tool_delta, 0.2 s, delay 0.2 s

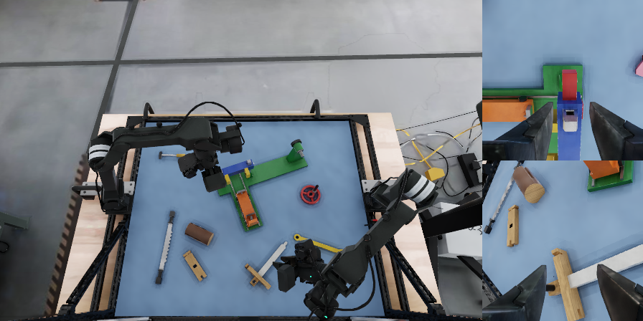R 107 918 86, -72 63 29, 68 60 41, 37. L -108 864 366, 0 100 0, -33 0 94, 26. Camera 1031, -1 91 42, 100 1 0

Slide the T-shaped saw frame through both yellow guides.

R453492507502500469501 L500500500500500500501
